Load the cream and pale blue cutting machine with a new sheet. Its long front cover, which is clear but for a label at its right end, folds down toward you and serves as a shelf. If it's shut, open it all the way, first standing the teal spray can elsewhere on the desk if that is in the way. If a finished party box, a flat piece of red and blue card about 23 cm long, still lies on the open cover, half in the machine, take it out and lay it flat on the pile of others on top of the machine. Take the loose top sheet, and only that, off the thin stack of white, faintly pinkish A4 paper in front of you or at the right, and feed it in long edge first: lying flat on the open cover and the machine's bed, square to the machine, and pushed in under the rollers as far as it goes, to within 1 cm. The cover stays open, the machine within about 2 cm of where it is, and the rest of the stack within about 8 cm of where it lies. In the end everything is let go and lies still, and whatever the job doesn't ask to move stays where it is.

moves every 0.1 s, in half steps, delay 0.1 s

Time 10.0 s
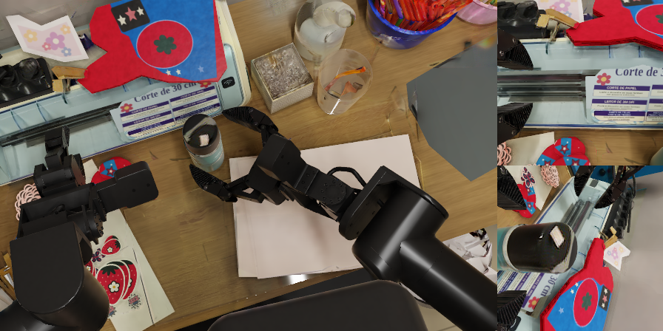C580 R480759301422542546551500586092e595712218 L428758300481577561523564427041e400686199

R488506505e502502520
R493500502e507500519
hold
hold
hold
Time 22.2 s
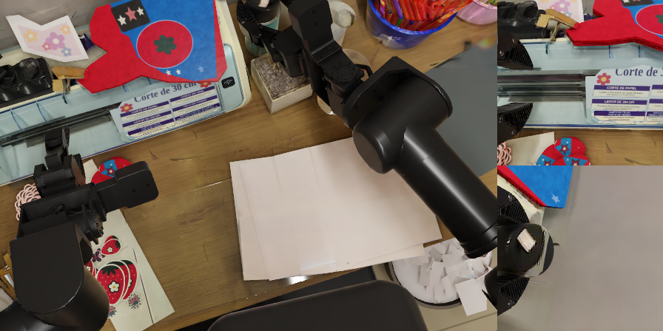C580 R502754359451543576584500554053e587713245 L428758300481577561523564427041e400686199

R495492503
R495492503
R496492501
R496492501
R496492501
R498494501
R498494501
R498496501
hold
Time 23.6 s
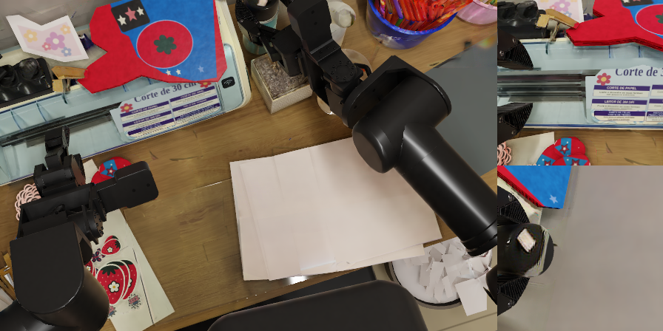C580 R501754360451542576584500554053e588713246 L428758300481577561523564427041e400686199

R501518496
R503522497
R504526495e507496506
R500500500500500500490
R500500500
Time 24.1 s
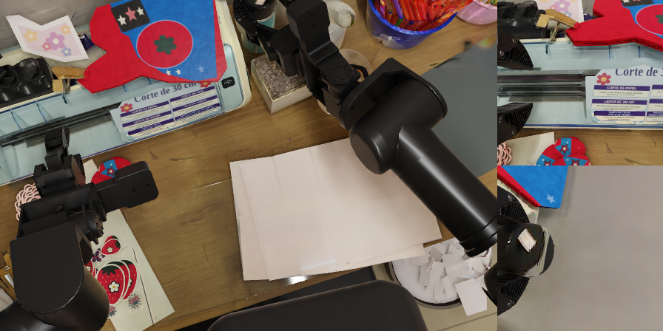C580 R501754360451540577585501553053e587713246 L428758300481577561523564427041e400686199

hold
hold
R500504500
R500504500
R502504499500500500520
R502504499500500500520
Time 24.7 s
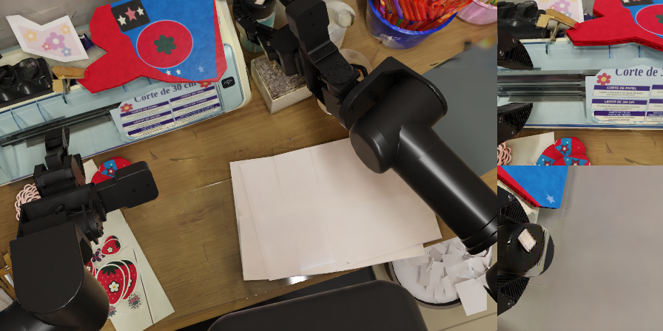C580 R501754360451540577585501553054e588712247 L428758300481577561523564427041e400686199

R501504498500500500518
R502506499498500499507
R501506498
R501504498
hold
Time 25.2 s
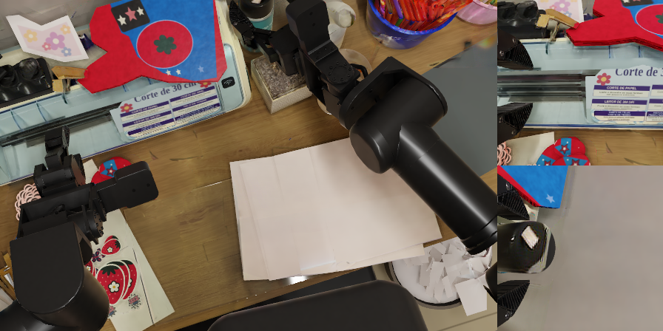C580 R501754360451540577585501553072e588712247 L428758300481577561523564427041e400686199

hold
R501474498
R501446498
R503420497504498499500
R508416494505496497500
R517434472506486493500
R526450454510478488500
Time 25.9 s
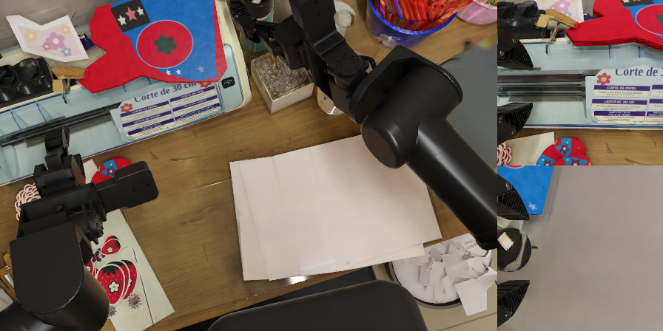C580 R501740358449540576583499556072e593710248 L428758300481577561523564427041e400686199

R529470450508480488500
R526472447508478488500
R529474440508476486500
R528478448508480486500
R527480445508478486500
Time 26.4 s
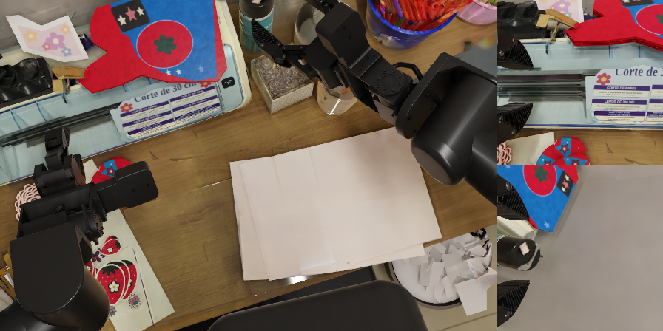C580 R508733345439541568570486570072e610702246 L428758300481577561523564427041e400686199

R530478440509474484500
R528482454508478488500
R528486456510476486500
R534490448513472483500
R539496445516468482500e562422489
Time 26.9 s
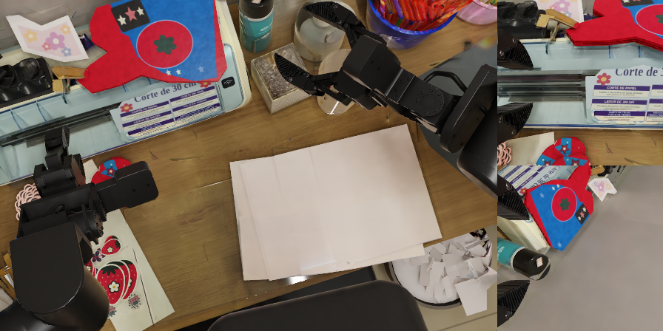C580 R515729332431544557551473582072e626689244 L428758300481577561523564427041e400686199

R539504447518468482500
R540512456518468482500
R540516458516468482500
R542520465518470482500
R539522466518468482500
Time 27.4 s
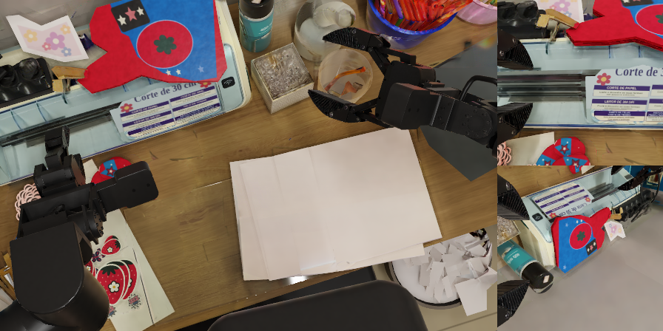C580 R524729321423547544521454586072e638670244 L428758300481577561523564427041e400686199

R541526466518468482500
R540524470520470483500
R540526470520470483500
R538526470517470484500
R540524472517470484500
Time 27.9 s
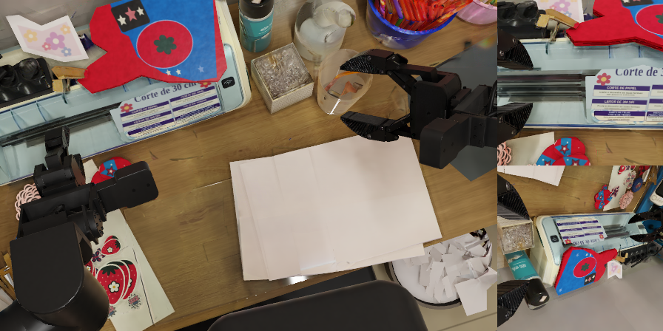C580 R533734313420552530489438578072e641658246 L428758300481577561523564427041e400686199

R540522472519470485500
R539520474519470485500
R537522474519470485500
R537520475519470485500
R537522474519470485500
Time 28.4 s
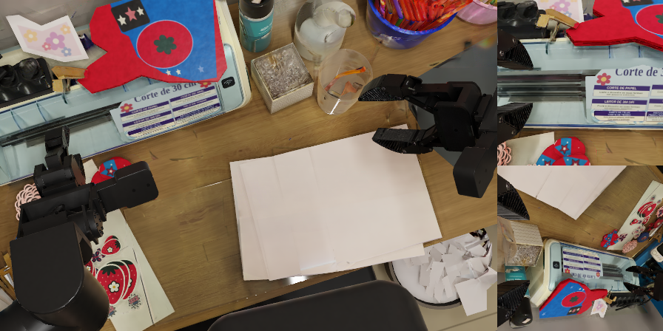C580 R543740305421559517460430559072e642657245 L428758300481577561523564427041e400686199

R539522474518470482500
R537524474518470482500
R537526474516470482500
R537528474516470482500
R539532474515470477500
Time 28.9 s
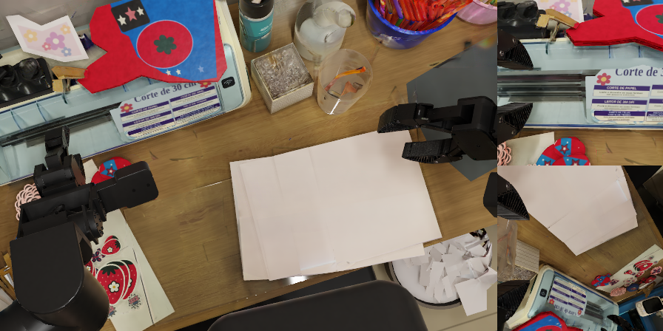C580 R553747297428570505436431533072e642656244 L428758300481577561523564427041e400686199

R537534474513472477500
R536538471512472474500
R536540469510472474500
R536542469509474471500
R537548467507476469500
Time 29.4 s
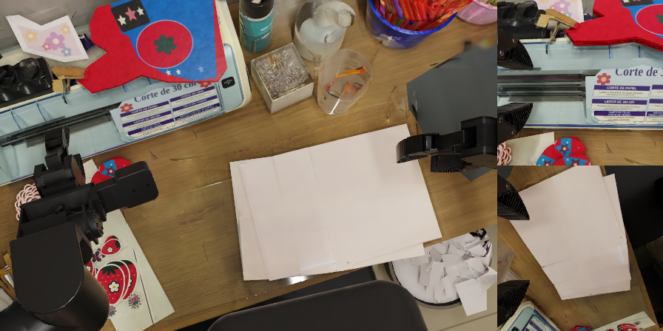C580 R564758291446584498416447508072e642654246 L428758300481577561523564427041e400686199

R535550467505478468500
R536550465505478468500
R518530476503486482500
R516526475502488486500
R523532480504486480500
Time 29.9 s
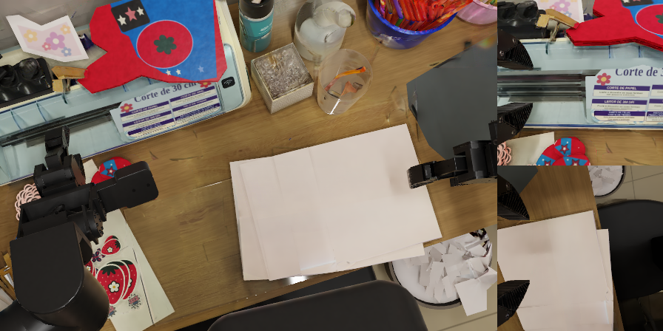C580 R572769285469595497405469492072e640651253 L428758300481577561523564427041e400686199

R522532475502486480500
R512518481502490488500
R510516482500492492500
R510516486501492490500
R510516486501492490500
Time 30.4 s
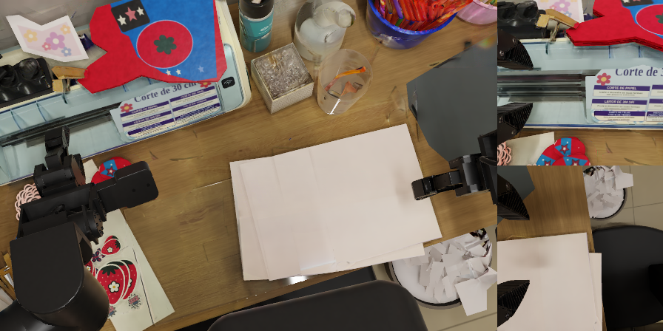C580 R577774282482598497403481483072e638647260 L428758300481577561523564427041e400686199

R503510489499494496500
R501504490
hold
hold
hold
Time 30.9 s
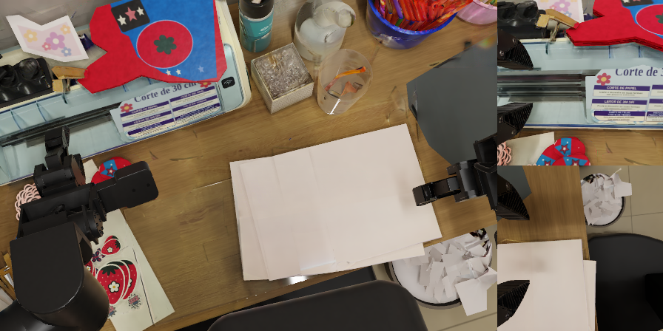C580 R578776280485599497403485480072e636646264 L428758300481577561523564427041e401686199

hold
L499504502
L498510506
L498510508
L498510508
L498512508
L498510506
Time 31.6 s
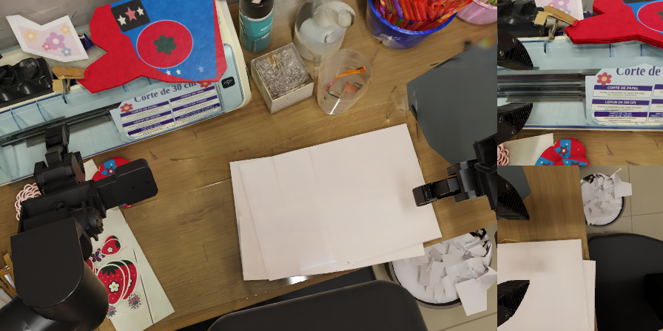C580 R578776280485599497403484480072e636646264 L427760301481577561523564427041e401687199

L498510506
L500512508
L500510506
L498510506501498498500
L498512508
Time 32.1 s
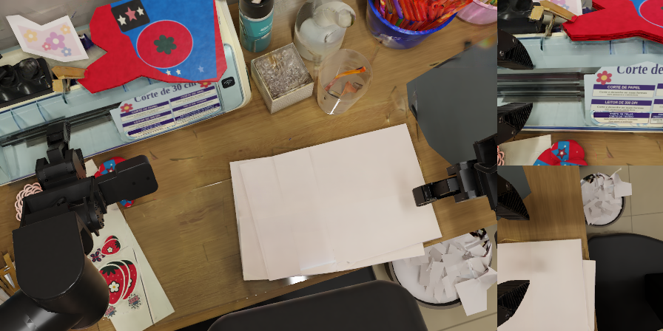C580 R578776280485599497403484480072e636646264 L427762303481577561523564427041e402688200

L498510506
L499508504
L498508506
L498508508
L498508508
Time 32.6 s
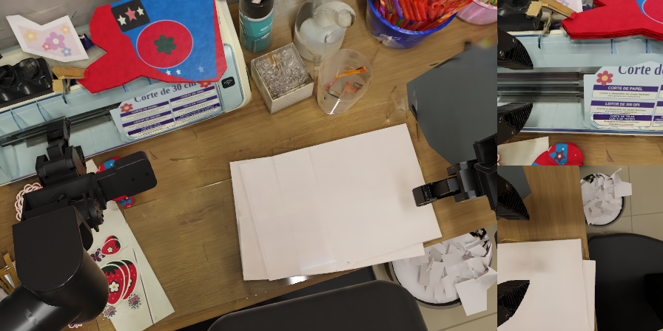C580 R578776280485599497403484480072e636646264 L426765304481577561524564427041e403689201

L498506508
L498504506
L498504506
L498504506
L498504508
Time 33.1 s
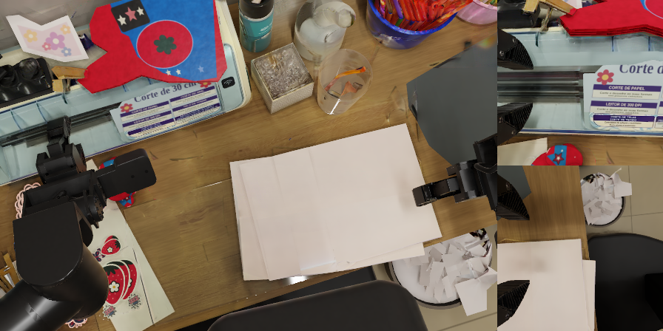C580 R578776280485599497403484480072e636646264 L426766305481577561524564427041e404690201

L498504508
L498504506
L498504506
L500504506
L498504506
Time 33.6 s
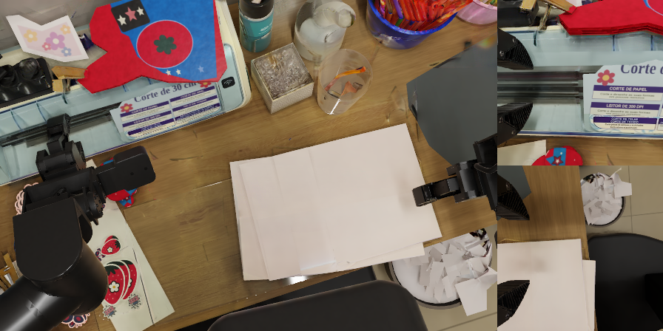C580 R578776280485599497403484480072e636646264 L426767307481577561524564427041e404690202

L500500500
hold
L501498498
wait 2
L499502496
L500506494
L503502489
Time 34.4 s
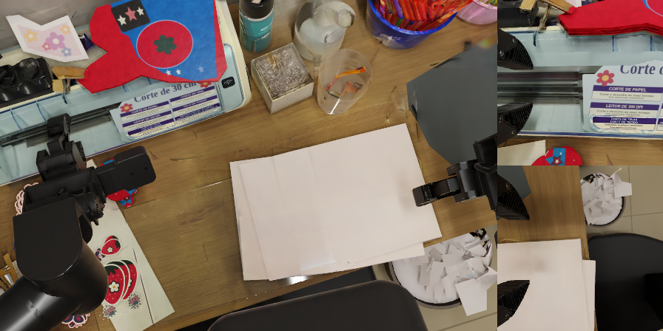C580 R578776280485599497403484480072e636646264 L426767306481576562524565427041e404690202

L506500481
L507498477
L507496475
L509494476
L509496476
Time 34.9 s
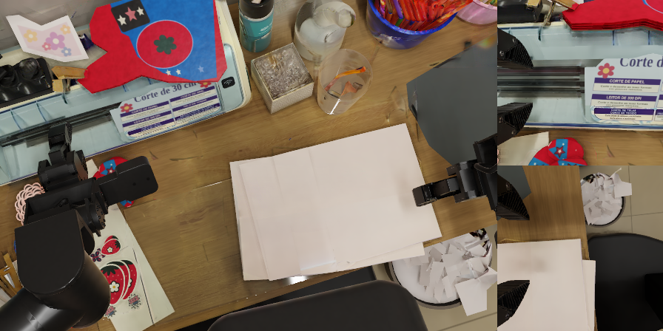C580 R578776280485599497403484480072e636646264 L427766302480576561524564427041e403690199

L508498479
L506500487
L505500489
L504500487
L505502483
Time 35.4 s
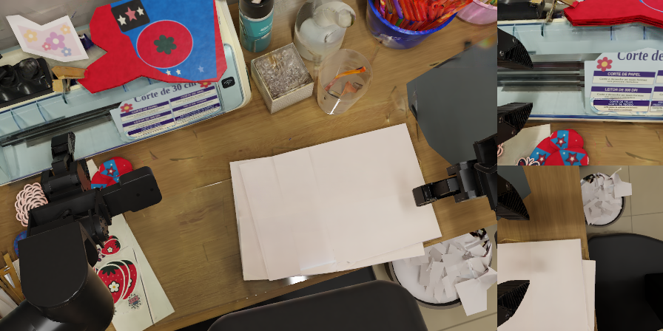C580 R578776280485599497403484480072e636646264 L428766299481576561524564427041e403689197

L505502483
L506502487
L502500494
hold
hold
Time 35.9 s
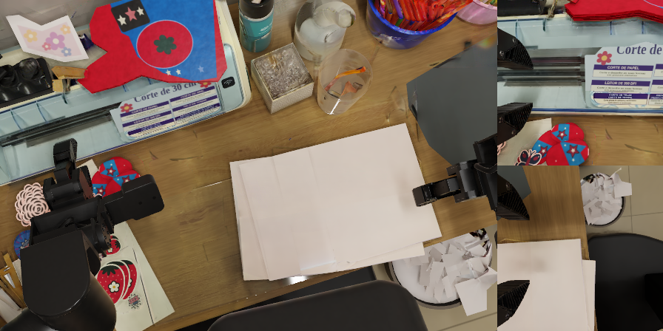C580 R578776280485599497403484480072e636646264 L429766296481577561524564427041e403689196

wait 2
L499500504
L499500510
L496500513
L497498516
L495498515
L497498516
L496498513
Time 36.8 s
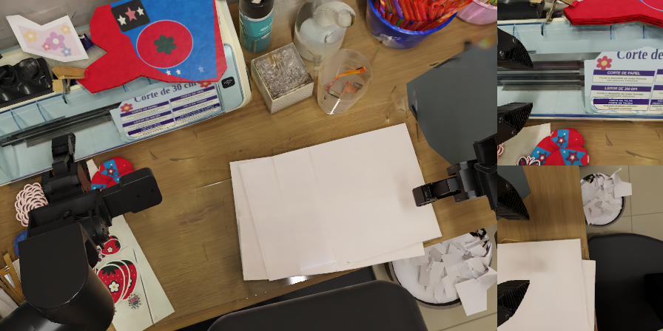C580 R578776280485599497403484480072e636646264 L428766299481577561524564427041e403689197

L495498515
L495498515
L495498515
L497500516
L496498513
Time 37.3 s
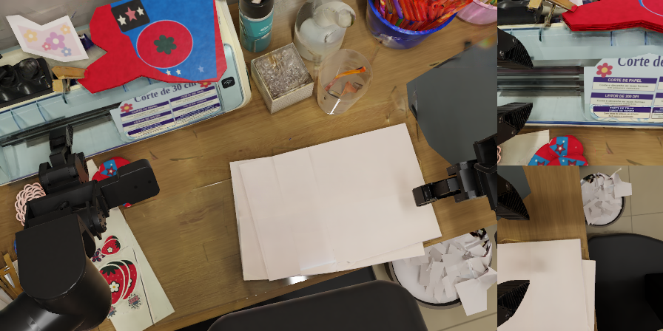C580 R578776280485599497403484480072e636646264 L427765302481577561524564427041e403689199

L496500513
L495500515
L498502514
L498502512
L497504510
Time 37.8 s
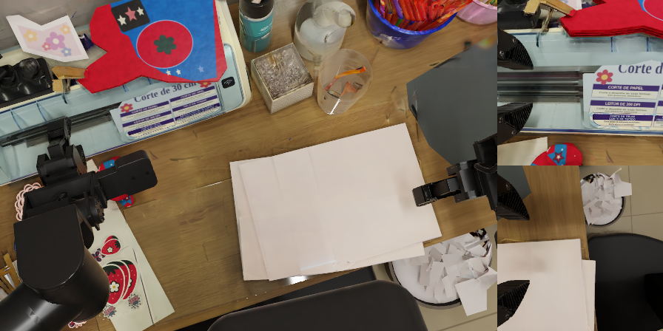C580 R578776280485599497403484480072e636646264 L426766305481577561524564427041e404690201

L498504508
L498504506
L500502506
L498502506
L498502506
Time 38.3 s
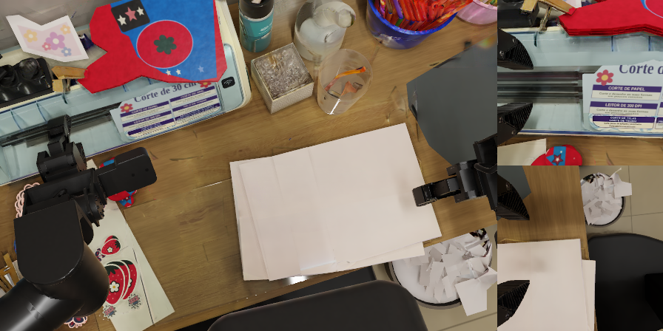C580 R578776280485599497403484480072e636646264 L426767306481577561524564427041e404690202

L498504506
L500504506
L498502506
L498502506
L498502506
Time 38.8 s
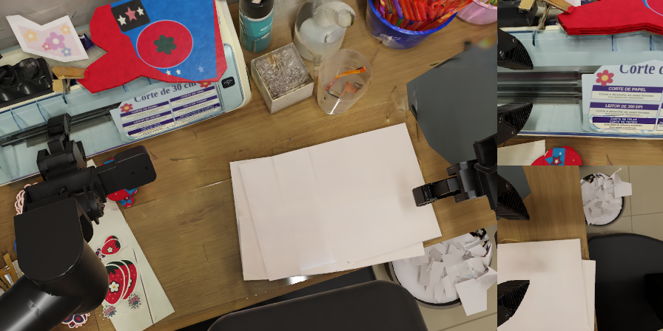C580 R578776280485599497403484480072e636646264 L426767307481577561524564427041e404691202

L500500500
hold
L500498500
hold
L501502498
L499504498
L499506496
L501508496
L501506496
L499506496
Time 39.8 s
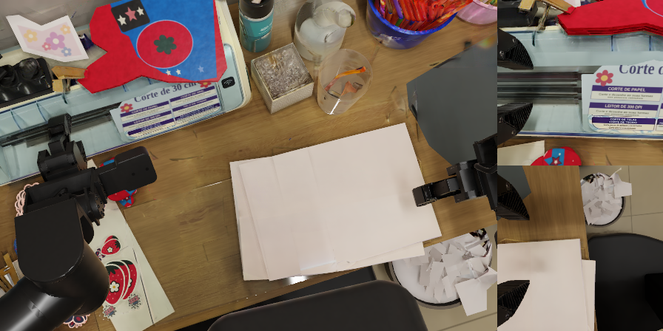C580 R578776280485599497403484480072e636646264 L426767307481576562524565428041e404691202

L499506496
L501506496
L501506496
L499506496
L501506496
L501504496
L501506496
L502508494
L502510494496502501500
L502510494
L502510494
L502510494
L502510494
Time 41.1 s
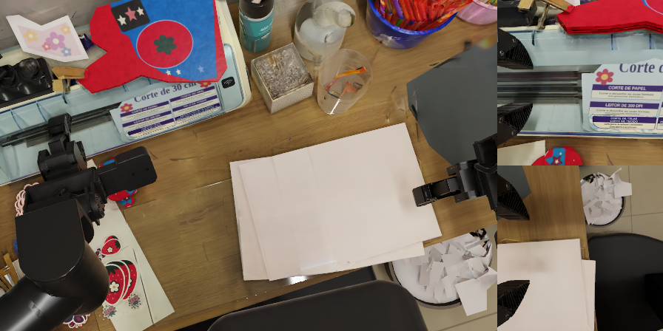C580 R578776280485599497403484480072e636646264 L426768307480576562523565427041e404691202

L502510494
L502510494
L502510494
L502510494
L502510494
L502508492
L503508490
L503506489
L504506487
L504506487
L503506489
L503508490
L502508492
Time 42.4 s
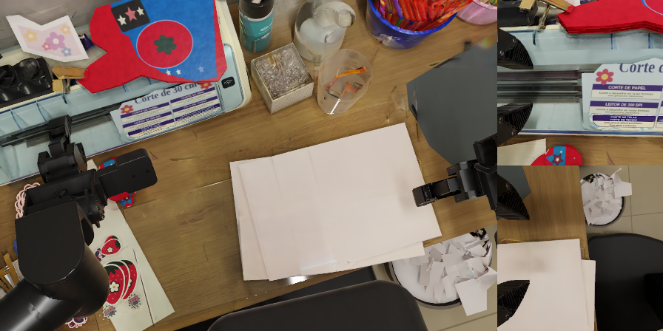C580 R578776280485599497403484480072e636646264 L426767306481576562523565427041e404690201

L502508492
L502508492
L502508492
L502508492
L505504483
L509500471
L512500466
L512502466
L509504478
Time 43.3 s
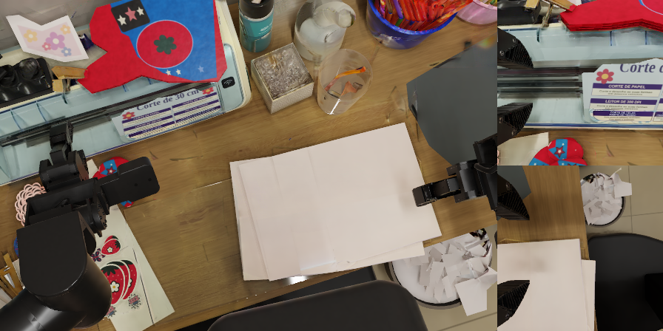C580 R578776280485599497403484480072e636646264 L427766302480576562523565427041e403690199

L508504479
L506502479
L505496483
L504494495
L502492499
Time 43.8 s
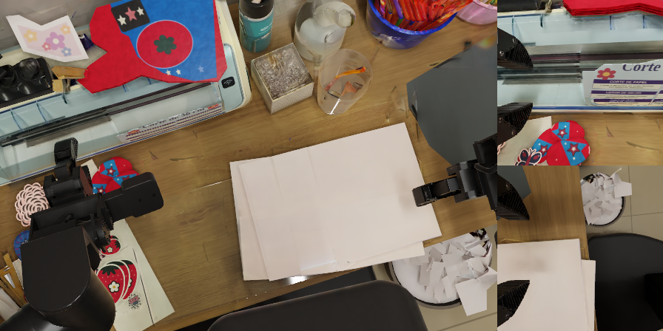C580 R578776280485599497403484480072e636646264 L429767296481578560523563425041e403689197

L503490497
L504492493
L504492493
L502492499
L501492504
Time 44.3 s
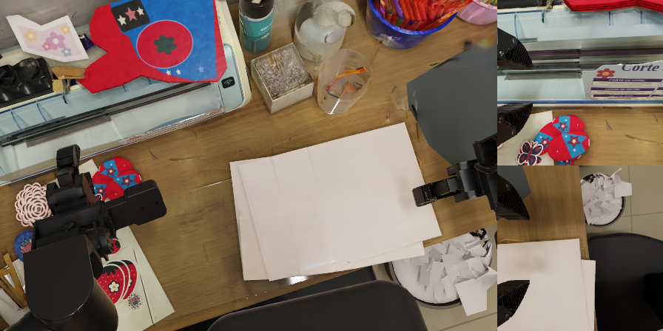C580 R578776280485599497403484480072e636646264 L430767294481578560523563425041e403689195

L498492508
L498492508
L498492506
L498494506
L499496504
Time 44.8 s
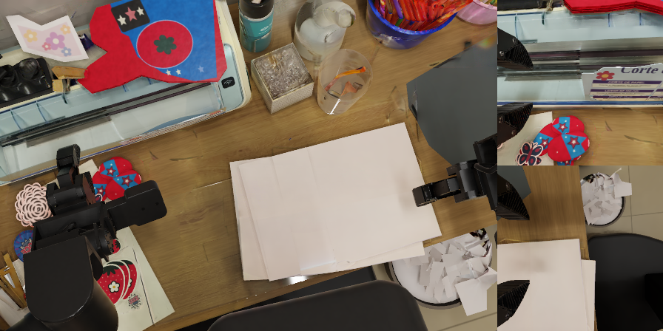C580 R578776280485599497403484480072e636646264 L430767294481578560523563426041e403689195

hold
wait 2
L503508489502498501500
L507518475
L515528463
L516528461501500498500
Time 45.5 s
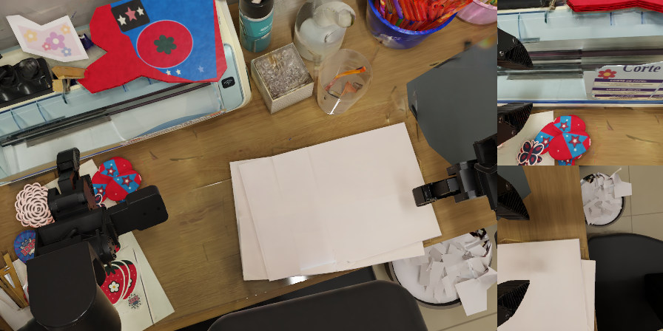C580 R578776280485599497403484480072e636646264 L430768292480576562523565427041e403690193

L515526463
L514530460
L512530466
L512532466
L509532471
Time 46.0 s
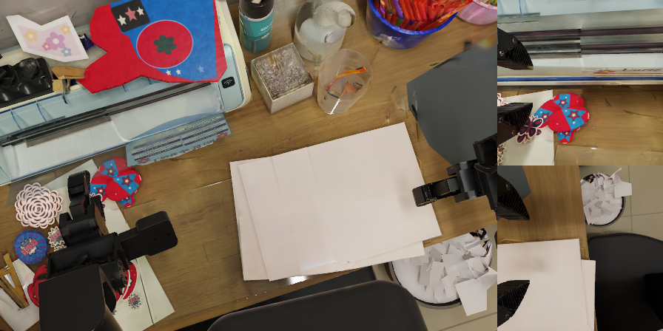C580 R578776280485599497403484480072e636646264 L433774284480576562523566428041e405692188

L509530478
L507524483
L505516489
L503514490
L503514490
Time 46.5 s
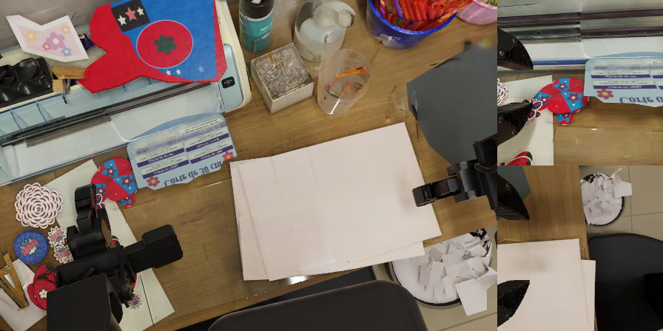C580 R578776280485599497403484480072e636646264 L434779280480576562523565428041e407693186

L505518489
L505518489
L505518491
L504514493
L504508495
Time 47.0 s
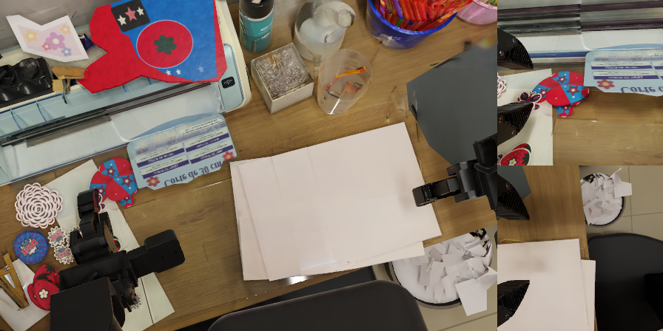C580 R578776280485599497403484480072e636646264 L435782279480576562523565428041e408694185

L501504496
L501504496
L501504496
L501502498
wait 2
R506498502501500498500e504502495
R521498506502502494500e510504482
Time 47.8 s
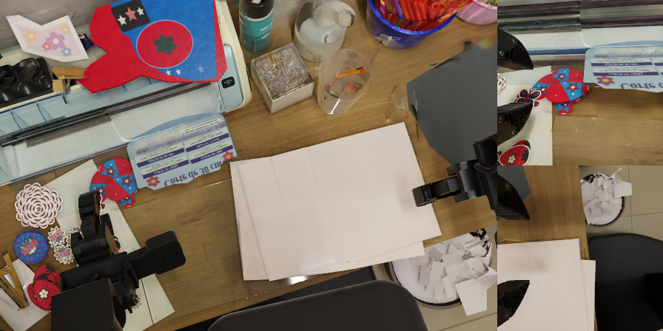C580 R578776280485599497403485480072e636646264 L435783278480576562523565428041e408694185

R539498510503504490500e517512465
R547500510503506490500e521522450
R541502510503504490500e519536443
R528506504500502492500e513552443
R499512502499498496500e505572447
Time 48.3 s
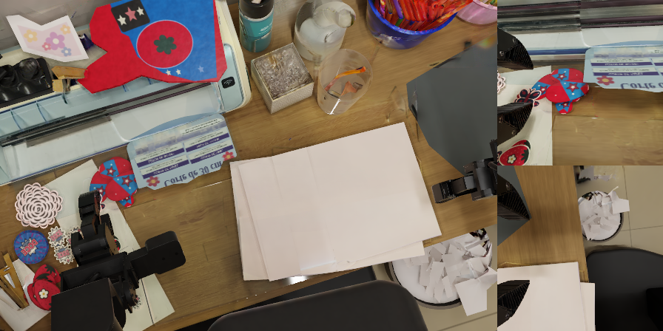C580 R588776281493600498402493482072e639652254 L435783278480576562523565428041e408694185

R472514510502496501500e493580460
R457514512501492502500e485578475
R453512511501490502500e479570485
R454508513503490503500e480554496
R470504510503492503500e485532500
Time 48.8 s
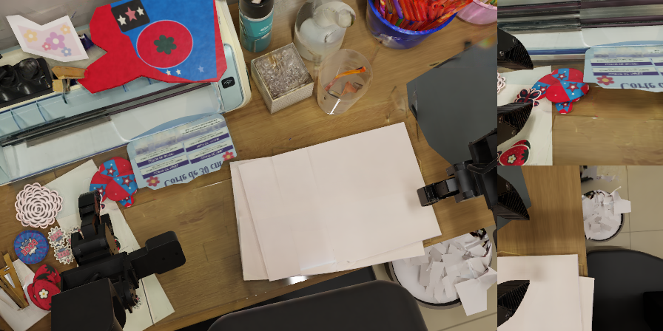C580 R581779281494600497403493476072e638668246 L435783278480576562523565428041e408694185

R488502505e494514500
hold
hold
hold
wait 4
R500514500498500499460 L506474487498502499500
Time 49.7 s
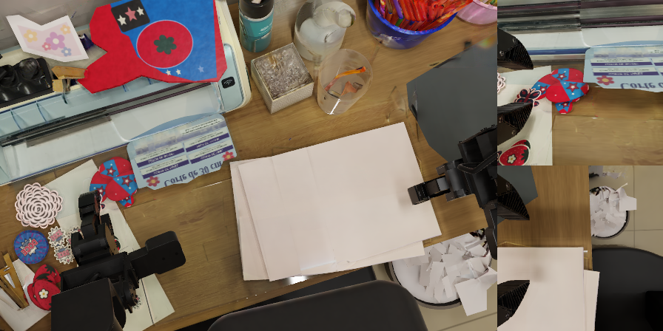C580 R578780282493600498404493473072e636672246 L435783278480576562523565428041e407694184

R500526500499500498460 L511446476497502497500
R498530499500502500465 L514430473
R498518499500502500483 L511452483
R500526500500500500493 L536478484491508487500
R499538502 L558488480482514478500
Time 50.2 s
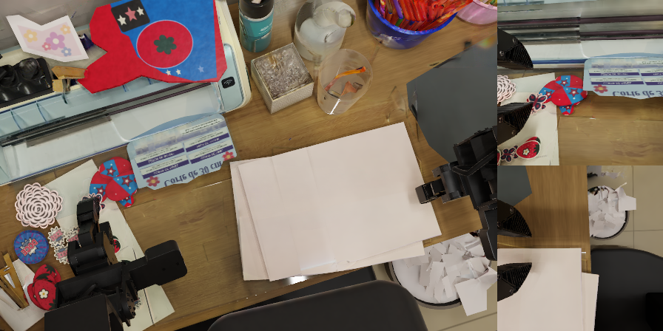C580 R578785282494600498404494474030e634677245 L438773273484579560524562425041e404689183

R499530498 L543484494488510484500
R498510499 L544490499491510483500
L561500491484514476500
L539496497490508484500
L540496499490508484500
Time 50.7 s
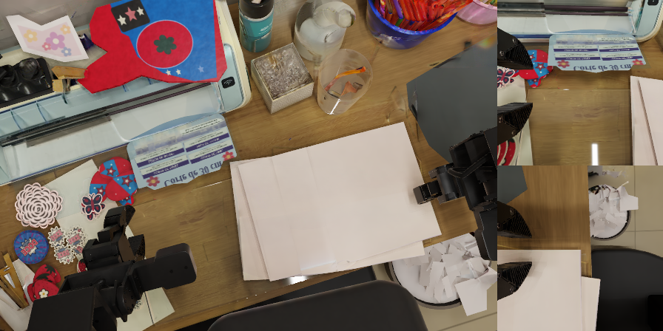C580 R578790283494600498404493473028e633680245 L452772269505587548526546415041e401686184

L560500489482512476500
L540498497488508484500
L537498503490508484500
L559502493484512476500
L538498499490508484500
